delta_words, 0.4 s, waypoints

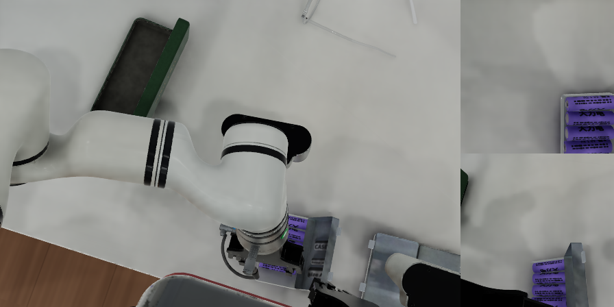R 115 959 54, -35 83 43, 87 46 -19, 9. L 46 970 90, 7 98 -16, 97 -11 -22, 54. Camera 1017, 0 97 23, 100 0 0

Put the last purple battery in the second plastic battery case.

R right 0 tipaway 0 close 6 L left 87 up 18 away 41 tipaway 2 cw 6 tipleft 1 close 1
